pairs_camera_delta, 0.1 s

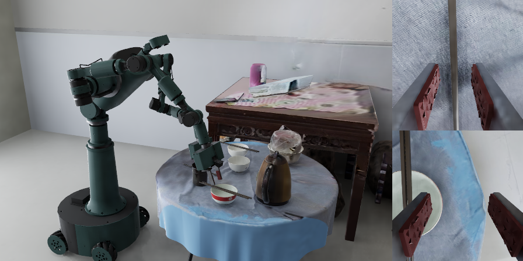R 83 204 1546, 29 95 13, -58 28 -76, 45. L 45 191 1951, 17 97 18, -63 25 -74, 24. Camera 880, 0 -94 -34

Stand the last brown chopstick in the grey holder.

R: position x=+0 y=+0 z=+2 rotation rx=-0.2 ry=-0.4 rz=+0.0 grip=+1 | L: position x=-6 y=+1 z=+7 rotation rx=+2.1 ry=-1.7 rz=+0.4 grip=+1
